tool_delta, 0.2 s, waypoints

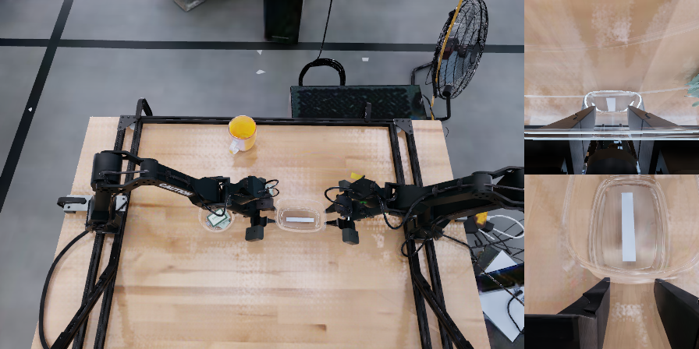R 194 1015 315, -71 70 1, 3 1 100, 30. L 32 1016 320, 71 70 -4, 5 0 100, 30. Camera 1050, 0 91 41, 100 0 0

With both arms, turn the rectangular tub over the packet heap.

R504500501500503500501 L497500500500498500499
